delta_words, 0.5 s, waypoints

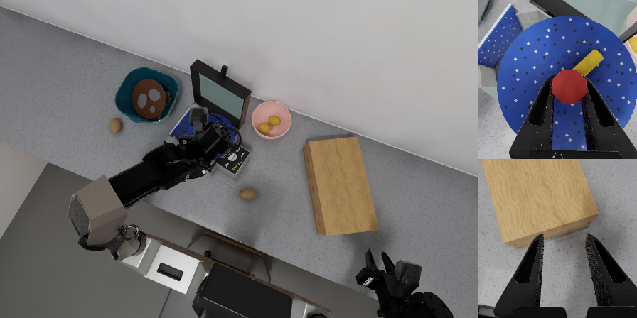R 372 692 -95, 16 64 75, 98 0 -21, 39. L -89 659 239, 4 73 68, 100 -4 0, 24. Camera 907, 0 97 24, 100 0 0

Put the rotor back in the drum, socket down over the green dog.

R left 1 away 1 tipaway 0 open 1 L left 38 down 16 away 33 tipnear 3 ccw 10 tipleft 2 close 24
